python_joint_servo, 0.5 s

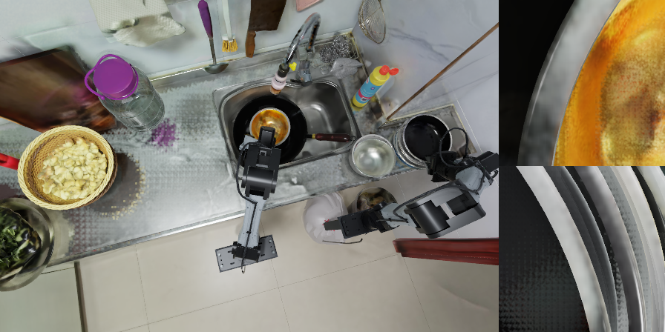R joints -75 83 47 -37 -29 29, 154 -481 86, 53 -11 -84, -83 13 -54, 17. L joints -24 137 61 18 3 -86, 414 31 -113, 46 -27 -85, 74 -41 53, 25. Camera 56 207 1085, 23 -6 -97, -25 -97 0
right.servo_j([-1.301, 1.446, 0.813, -0.644, -0.499, 0.506])
right.gripper.move(0.017)
left.servo_j([-0.426, 2.386, 1.066, 0.309, 0.056, -1.509])
left.gripper.move(0.025)

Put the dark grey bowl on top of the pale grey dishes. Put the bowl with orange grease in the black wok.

right.servo_j([-1.358, 1.382, 0.886, -0.809, -0.504, 0.442])
right.gripper.move(0.018)
left.servo_j([-0.412, 2.250, 0.971, 0.242, 0.091, -1.493])
left.gripper.move(0.026)
